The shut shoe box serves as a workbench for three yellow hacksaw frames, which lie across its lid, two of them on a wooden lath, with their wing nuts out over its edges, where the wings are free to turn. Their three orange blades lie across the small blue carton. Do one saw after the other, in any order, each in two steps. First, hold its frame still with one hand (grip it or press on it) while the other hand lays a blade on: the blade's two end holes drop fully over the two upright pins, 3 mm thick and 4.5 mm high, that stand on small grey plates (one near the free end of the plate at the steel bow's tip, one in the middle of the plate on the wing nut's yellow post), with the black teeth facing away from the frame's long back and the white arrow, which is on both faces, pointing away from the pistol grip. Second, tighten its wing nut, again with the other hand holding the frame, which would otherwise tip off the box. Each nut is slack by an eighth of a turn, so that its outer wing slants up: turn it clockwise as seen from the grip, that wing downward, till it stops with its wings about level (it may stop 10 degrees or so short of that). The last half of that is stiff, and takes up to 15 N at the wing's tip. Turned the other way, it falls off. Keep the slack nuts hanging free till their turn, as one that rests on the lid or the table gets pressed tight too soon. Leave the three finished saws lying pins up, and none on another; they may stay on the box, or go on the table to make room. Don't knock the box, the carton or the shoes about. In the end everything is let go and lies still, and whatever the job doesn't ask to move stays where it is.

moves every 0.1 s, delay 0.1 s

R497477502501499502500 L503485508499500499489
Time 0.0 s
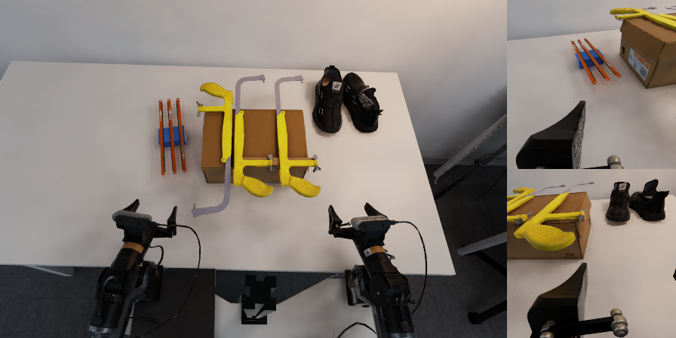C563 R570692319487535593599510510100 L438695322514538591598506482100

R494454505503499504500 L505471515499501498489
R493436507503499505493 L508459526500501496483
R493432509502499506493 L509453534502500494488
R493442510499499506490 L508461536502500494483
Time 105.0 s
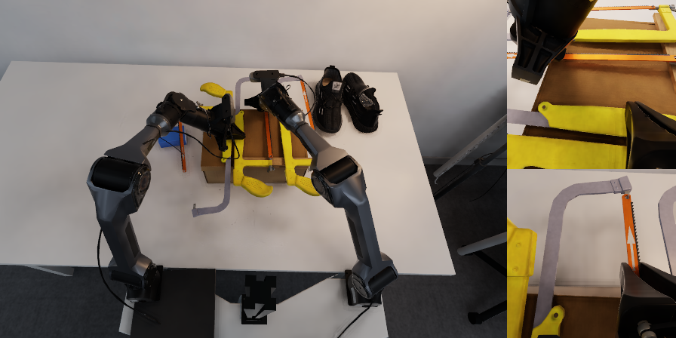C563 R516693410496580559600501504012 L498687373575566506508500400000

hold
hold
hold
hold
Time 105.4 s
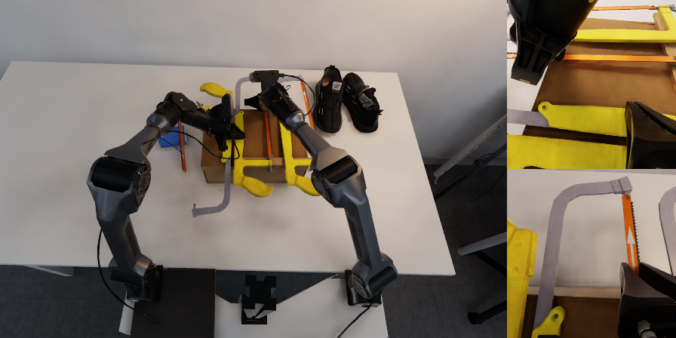C563 R516693410496580560600501504012 L498687373575566507508500400000

hold
hold
R500500500500500499514
R500500500500500499513 L500501500
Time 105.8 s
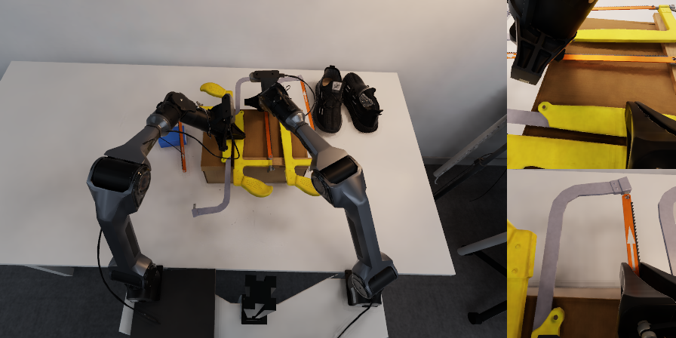C563 R516693410497580560600501504013 L498687373575566506508500400000

R500492498500500500510 L500502500
R499485497 L500502500
R500477485 L500502500
R500470473499500500500
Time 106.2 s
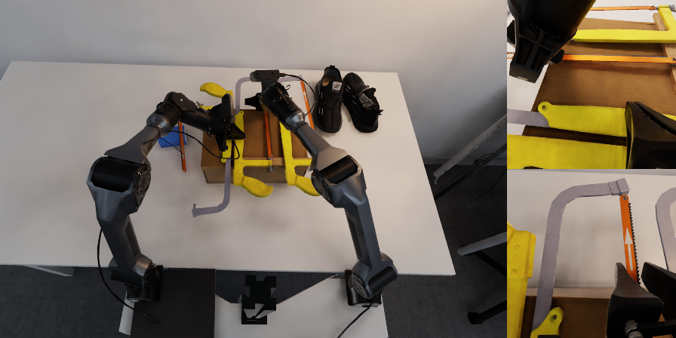C563 R516692410497580560600501503024 L498687373575566506508500400000

R499477476 L500502500
R501488471498500498500
R503498463498500497500
R506501456497501496500
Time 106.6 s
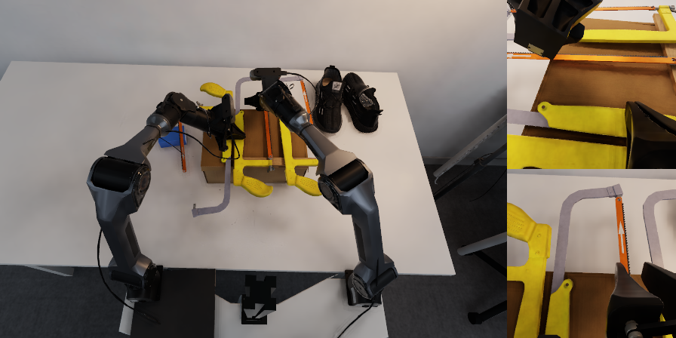C563 R516685402497580559600500504024 L498687373575566506509500400000

R502498470
R501495471500500499507
R502496467500500498507
R504497460500501497500
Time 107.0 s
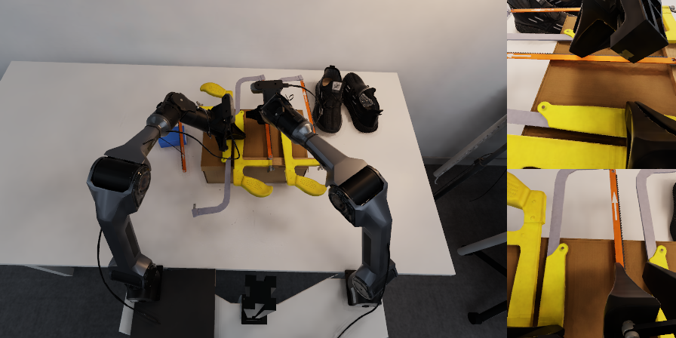C563 R518685390501582557600497503029 L498687373575566506509500400000

R501497471
R501497470500501499500
R503497466499501498500
R505498458498501497500
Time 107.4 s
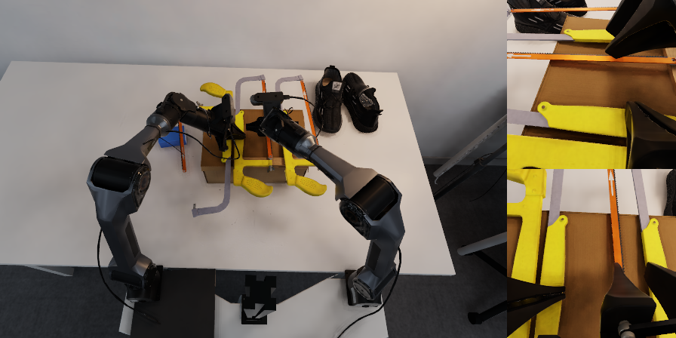C563 R519684379503582557600495502030 L498687373575566506509500400000

R504498469499501497500
R502499468499501497506
R500499464498502496506
R500499458498502496500
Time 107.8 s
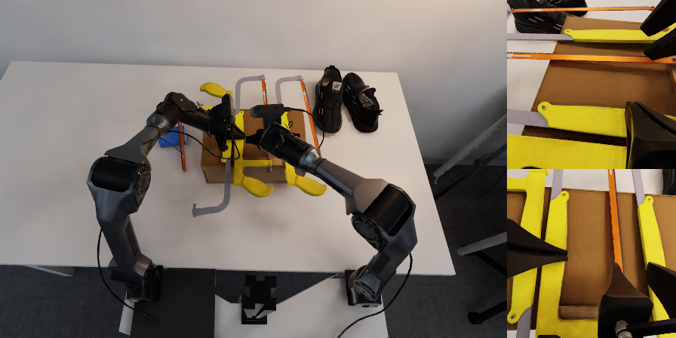C563 R518683368504582557600493502034 L498687373575566506509500400000

R501499469498502497500
R500500473498502497500
R499501476498502496500
R498501475499502496500
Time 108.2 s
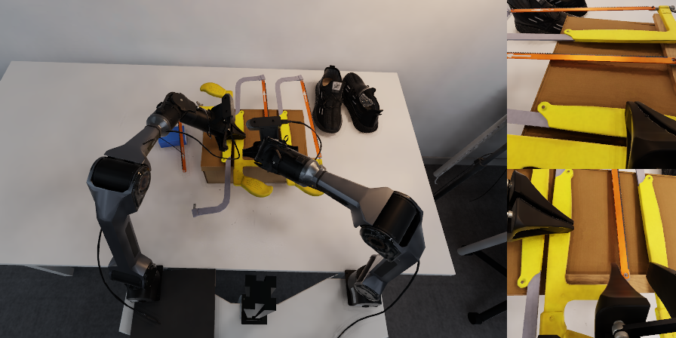C563 R517682358506583556600491501036 L498687373575566506509500400000

R499501477499502496500
R500500482499502497500
R501500487499501498500
R502502489
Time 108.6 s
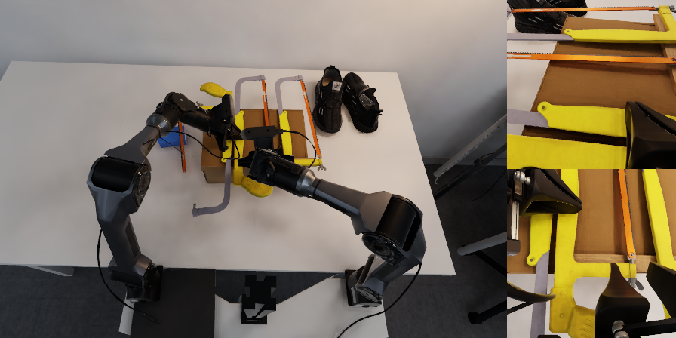C563 R514682351508583555599490501036 L498687373575566506509500400000

R502504491
R501505491499501497500
R501505491499501497500
R501506491499501497500
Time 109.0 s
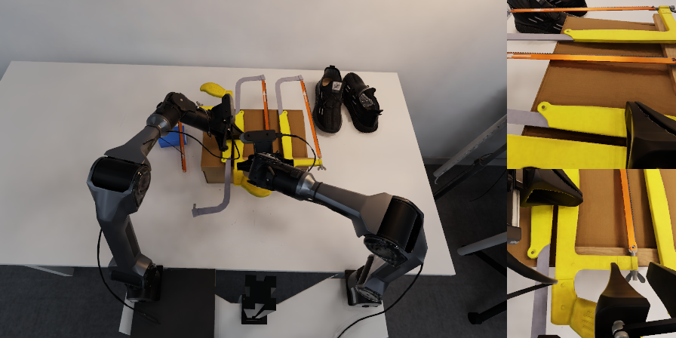C563 R514683349508583555599490501036 L498687373575566506509500400000

R502506494499501497500
R503504496499501497500
R504503498500501497500
R504503498500501497500
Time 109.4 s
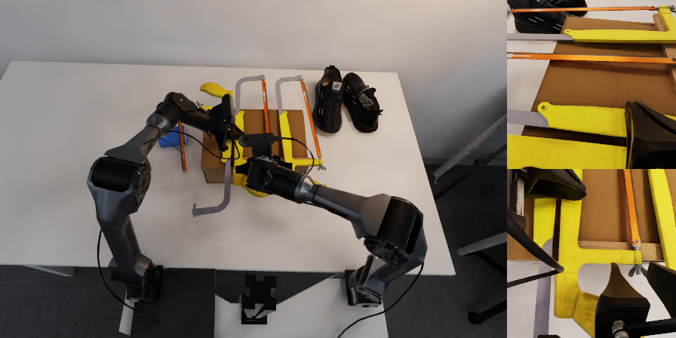C563 R513684347508583555599490501036 L498687373575566506509500400000

R504503498499501497500
R503502498
R503502498
R503502498
R502502498
R502502498
R502502498
R502502498
R502502498
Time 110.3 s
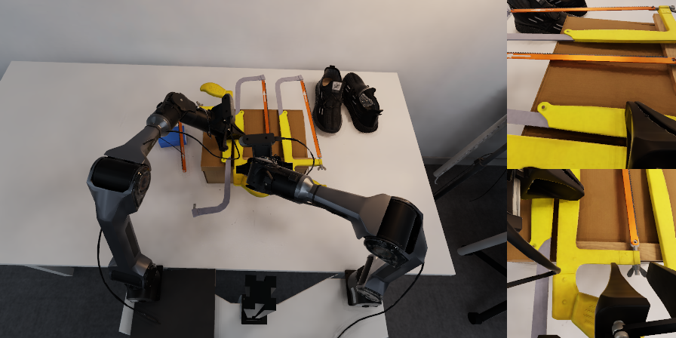C563 R514684347509583555599489500036 L498687373575566506509500400000

R501502498
R500502499
hold
hold
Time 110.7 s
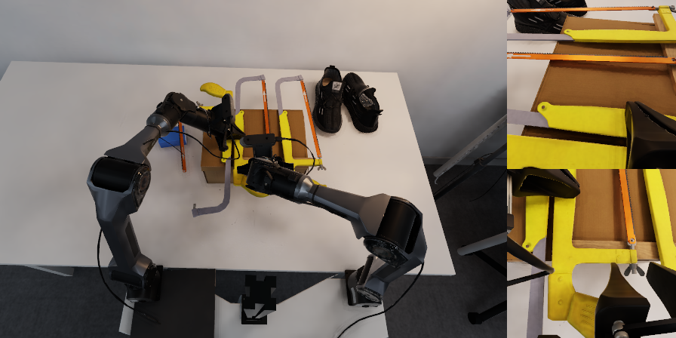C563 R515684347511583554599487499036 L498687373575566506509500400000

hold
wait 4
R500503498
R500507497
R500507497
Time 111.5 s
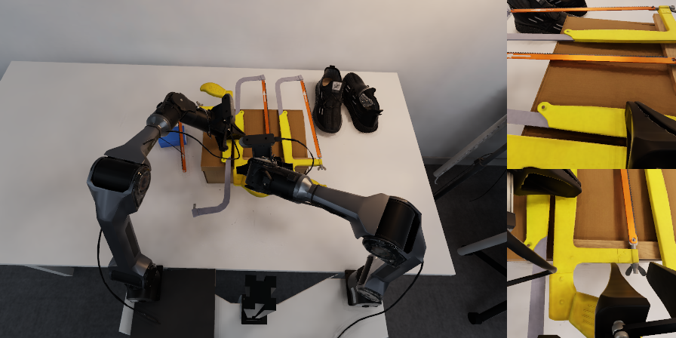C563 R514684347511583554599487500036 L498687373575566506509500400000

R501508497
R502509498
R502509499
R501508500
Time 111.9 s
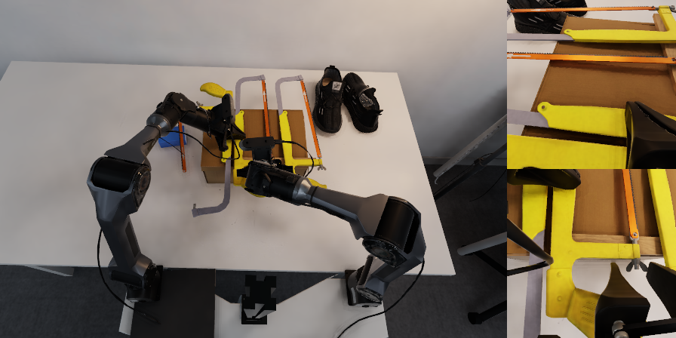C563 R515686345512584553599486500036 L498687373575566506509500400000

R501507501
R501507502
R501508501
R502508501
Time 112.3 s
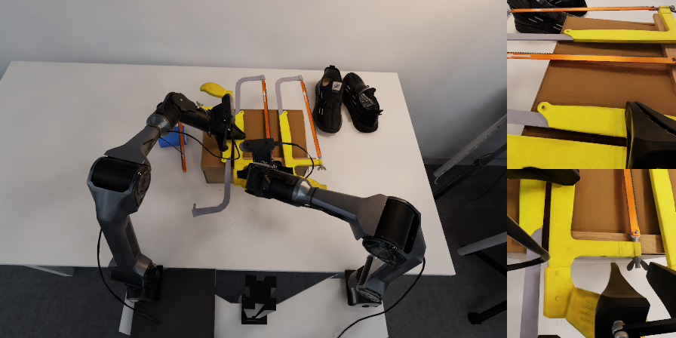C563 R515687345512584553599486500036 L498687373575566506509500400000

R502508501
R501508501
R501508501
R502508501
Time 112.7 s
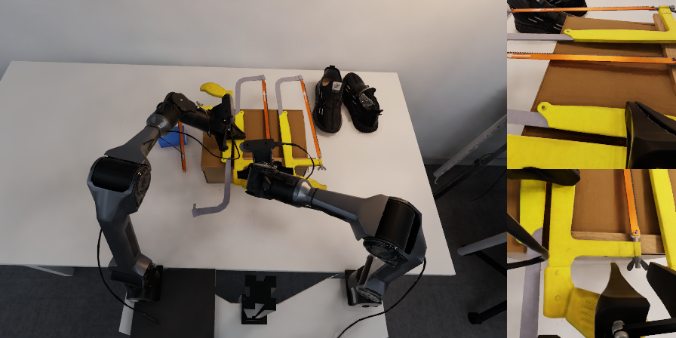C563 R515687345511583554599486500036 L498687373575566506509500400000

R501508501
R501508501
R502508501
R501508501
R501508501
R502508501
R501508501
R501508501
R501508501
R501508502
R500508502
R500508502
R499509503
R499509503
R499508503
R499508503
R499508503
R499508503
R499508503
R499508503
R499508503
R499508503
R499508503
R499508503
R499508503
R499508502
R500509503
R500510503
R500510503
R500511503
R500511503
R501512503
R501512503
R501512503
R501511503
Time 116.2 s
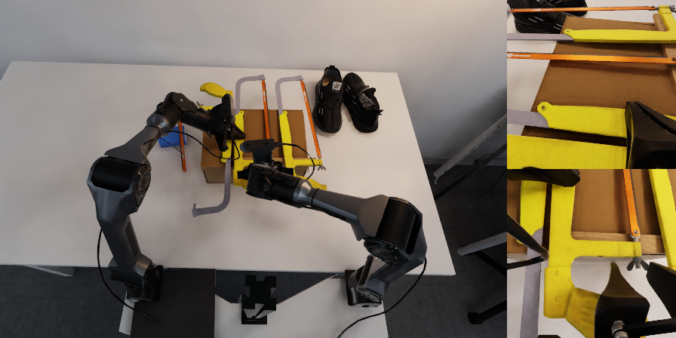C563 R515687345511583554599487500036 L498687373575566506509500400000

R500511503
R500511503
R501511503
R501512503
R500511503
R500512502
R501512502
R501511503
R501511503
R501512502
R501511503
R501511503
R502511503
R502511503
R502511503
R503511503
R503511503
R503511503
R502511503
R503511503
R503511503
R502511503
R503511503
R503511503
R503511503
R503511503
R503511503
R503511503
R503511503
R503511503499500500507
R503511503499500500507
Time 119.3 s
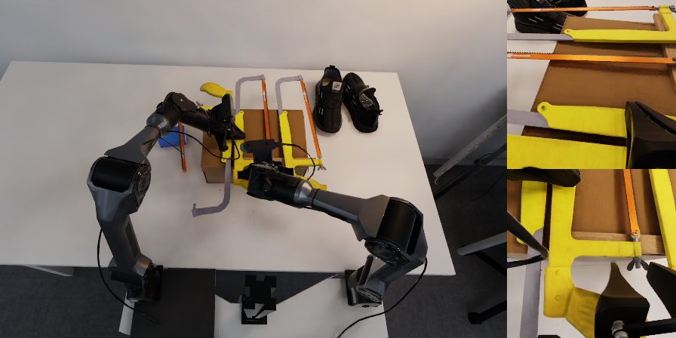C563 R515687345510583555599487500038 L498687373575566506509500400000

R503511503
R505511503
R505511503
R505511503
R504510503
R503510502
R502510503
R502510503
R502510502
R502509502
R502509503
R502510503
R502510502
R502510502
R502510503
R502510502
R502509503
R502509503
R502510502
R502510502
R502509503
R503511501499501497500
R503512500498501496500
R503512500498501496500
R503512500498501496500
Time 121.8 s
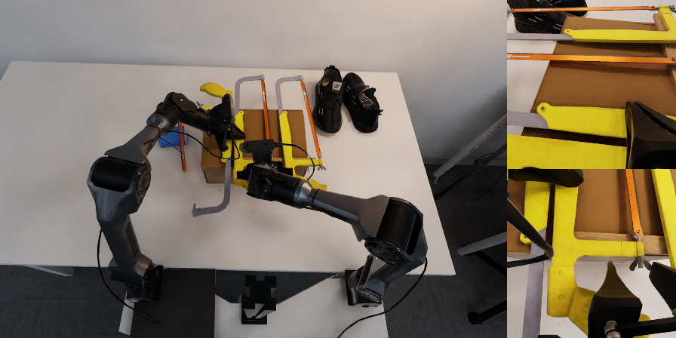C563 R514687345510583555599488501043 L498687373575566506509500400000

R503512500498501497500
R503512500498501497500
R503512500498500497500
R503512500498500497507
R503512500498501497507
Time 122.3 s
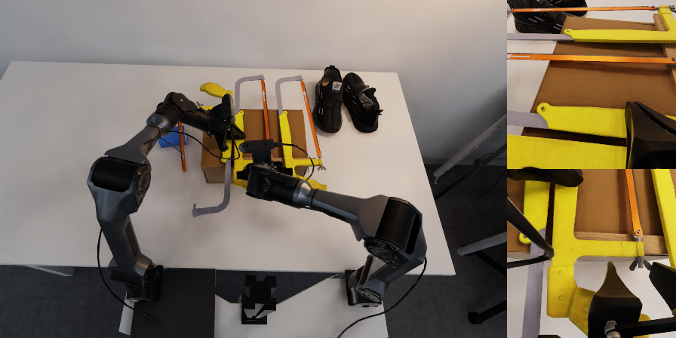C563 R514687345510583555599487501044 L498687373575566506509500400000

R504511500498501497500
R505511501498501497500
R505511501498501497500
R505511501498501497500
R505511501498502497500
R505511501498502497500
R505511501498502497500
R505511501498501497500
R505511501498501497500
R504511501498501497500
R505511501498501497500
R505511501498501497500
R505511501498501497500
R505511501498502497500
R505511501498502497500
R505511501498502497500
R505511501498501497500
R505511501498501497500
R505511501498501497500
R507514500498501496500
R508516498497501494500
R508516498497501494500
R508516499497501494500
R508516499497501495500
R507515499497501495500
R508515499497501495500
R508515499497501495500
R507515499497501495500
R507515499497501495500
R508515499497501495500
R507515499497502495500
R508515499497502495500
R508515499497502495500
R508515499497501495500
